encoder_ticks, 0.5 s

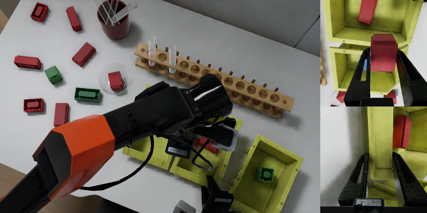R joints 46 124 -20 -73 -13 -62, 285 -44 43, 66 46 -59, 65 3 76, 27. L joints -40 132 -125 67 -5 43, 348 35 149, 9 -22 -97, -99 -15 -6, 31. Camera 178 29 937, 25 12 -96, 42 -91 0
2575,3457,1823,1220,1903,1341,27,1591,3554,627,2811,1996,2542,31

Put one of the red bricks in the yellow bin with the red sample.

2575,3457,1823,1220,1903,1341,14,1578,3641,509,2853,1987,2590,19
